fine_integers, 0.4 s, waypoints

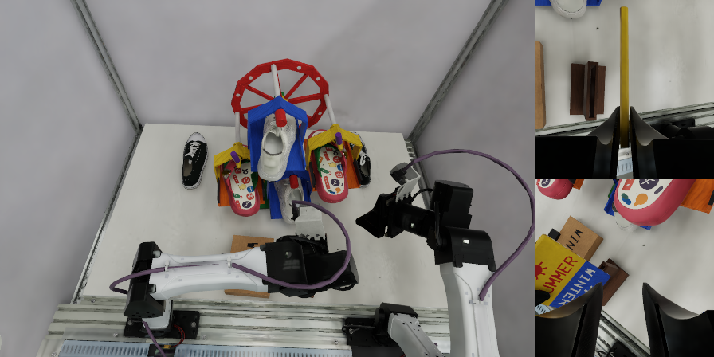R 219 -217 278, 60 61 -52, 54 -79 -31, 39. L 134 -98 243, 72 -27 -64, -6 -94 34, 6. Camera -127 33 931, 57 0 -82, 3 -100 3
21896,-21743,27849,-22927,-4987,-11097,3940,13417,-9768,24324,25706,1147,11098,591

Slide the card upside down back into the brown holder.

21897,-21654,28037,-22822,-5013,-11122,3955,13075,-8798,22928,28456,-1219,12157,0
